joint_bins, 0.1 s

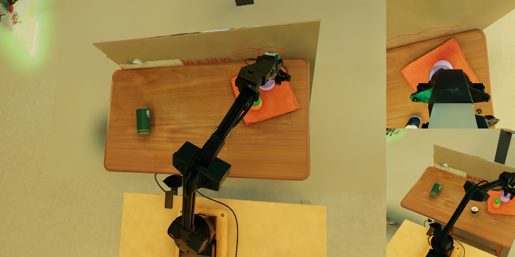R joints -27 37 -21 3 68 -15, 403 -196 57, 10 -1 -99, -22 -97 -1, 22. Camera 145 -252 879, 15 31 -94, 4 -95 -30

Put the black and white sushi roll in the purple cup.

129 122 131 128 133 129 127
